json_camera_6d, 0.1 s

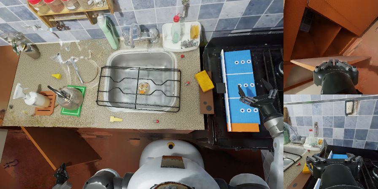R 479 -57 767, -16 -83 53, 96 -25 -10, 102. L -518 460 1149, -25 -39 88, 61 65 46, 8. Camera 1363, -16 -27 -95
{"right": {"position": [0.479, -0.057, 0.767], "rotation": [-0.211, -0.495, -0.843, 0.964, -0.248, -0.095], "gripper": 0.102}, "left": {"position": [-0.518, 0.460, 1.149], "rotation": [0.752, -0.655, -0.078, 0.610, 0.645, 0.461], "gripper": 0.008}}

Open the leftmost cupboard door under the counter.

{"right": {"position": [0.479, -0.057, 0.767], "rotation": [-0.211, -0.495, -0.843, 0.964, -0.248, -0.095], "gripper": 0.102}, "left": {"position": [-0.526, 0.467, 1.147], "rotation": [0.751, -0.657, -0.067, 0.606, 0.645, 0.465], "gripper": 0.008}}
